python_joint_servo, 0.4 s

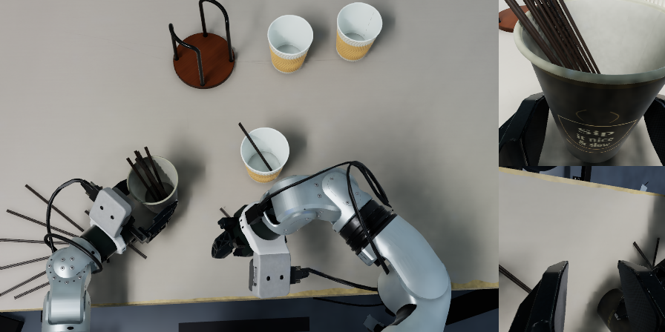R joints -70 -38 58 17 -12 -59 65, 232 15 75, -21 49 -85, -16 84 53, 32. L joints -11 21 3 2 -10 10 -43, 328 124 41, 74 -63 -26, -65 -76 1, 61. Camera 65 -18 939, 32 0 -95, 1 -100 0
right.servo_j([-1.228, -0.660, 1.019, 0.305, -0.208, -1.038, 1.133])
right.gripper.move(0.032)
left.servo_j([-0.189, 0.375, 0.059, 0.036, -0.177, 0.181, -0.755])
left.gripper.move(0.061)

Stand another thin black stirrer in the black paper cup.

right.servo_j([-1.296, -0.648, 1.079, 0.283, -0.350, -1.190, 1.207])
left.gripper.move(0.058)
